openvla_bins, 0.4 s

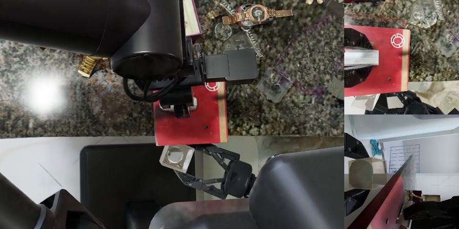R 20 100 747, -94 -35 5, 35 -92 15, 57. L 24 -30 676, 13 17 98, 6 98 -18, 32. Camera 693, 22 -8 -97

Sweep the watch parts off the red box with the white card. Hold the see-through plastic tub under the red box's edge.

128 128 128 128 128 128 38 129 161 126 128 128 128 0
